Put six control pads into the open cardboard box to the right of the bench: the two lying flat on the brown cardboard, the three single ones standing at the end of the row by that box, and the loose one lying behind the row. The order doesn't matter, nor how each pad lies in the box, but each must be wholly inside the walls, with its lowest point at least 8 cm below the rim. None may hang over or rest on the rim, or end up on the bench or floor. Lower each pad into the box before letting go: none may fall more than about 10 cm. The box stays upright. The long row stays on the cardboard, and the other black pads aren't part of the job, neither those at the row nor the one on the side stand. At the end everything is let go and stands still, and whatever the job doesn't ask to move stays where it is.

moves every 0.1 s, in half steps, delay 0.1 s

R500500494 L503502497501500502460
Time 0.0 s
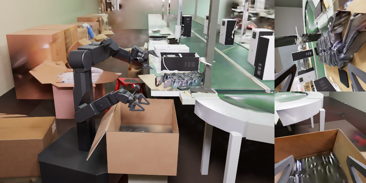C520 R518657613589534468466499406099e411685639 L539618728586539466464592514099e504623818

R500498489 L507502495503500503460
R497496475 L519508478510506515460
R496494461 L533512462516510526470e555454464
R497492446 L558512449529514544486e584420439
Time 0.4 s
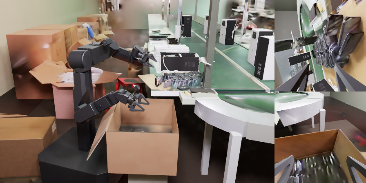C520 R517657611589533469467500406099e410684638 L539620725580548464457588522043e508619815

R499494441 L563522445545520564500
R499496434 L584512434547518568500
R499494430 L579522438554520576500
R499492428 L584526449551514562500
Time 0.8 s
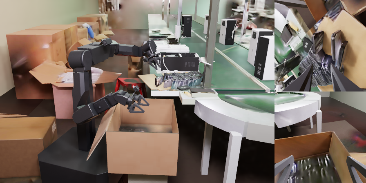C520 R517655601589533470468500405099e409682630 L545625712540587472434548557034e525599798

R497492429 L577530450546512560500
R496496433 L570528459535504542500
R497496435 L566526471527498526500
R498496443 L546522487513492512500e506460430
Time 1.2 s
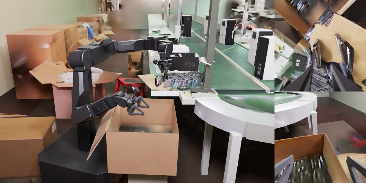C520 R516654590589534469468500405099e409679622 L554631702502600495434505575034e534579774

R499496447 L533518498506490500500e500476470
R498498460 L519502506503496497500
R500496470 L510498503
R500498483 L506498500
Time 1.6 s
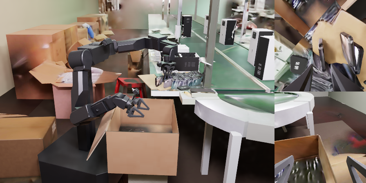C520 R516653582589534469467499406099e409677617 L558635700499600499432500574034e535575766

R502498489 L506498500e496482495
R501498491 L506498500e496482495
R501498491 L510492503502498495500
R501498491 L503496497
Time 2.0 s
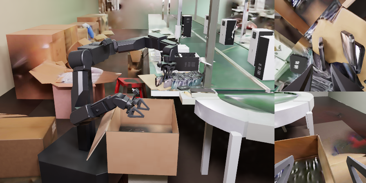C520 R516653582589534469467499406099e409676617 L558635701500600500432500574034e535574765

R501498491
R500498494
R499500496
hold
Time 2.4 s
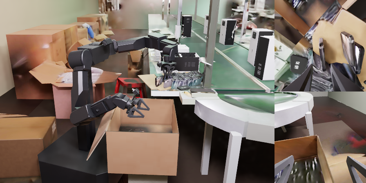C520 R516653581589534468467499406099e409676616 L558635701499600499432500573034e535573765

hold
hold
hold
hold
